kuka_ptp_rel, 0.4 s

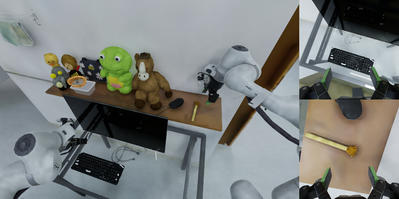R joints 103 -44 -69 -96 -34 90 -53, 554 -313 483, 8 21 -97, 100 -6 7, 87. L joints 4 -64 5 -159 0 126 10, 353 431 420, 51 -1 -86, -3 -100 0, 88. Camera -76 39 1141, 70 -2 -71, -6 -100 -3

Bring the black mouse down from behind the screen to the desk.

R: PTP_REL {A1 19.41, A2 0.71, A3 -7.40, A4 9.85, A5 -5.44, A6 -7.18, A7 -4.41}
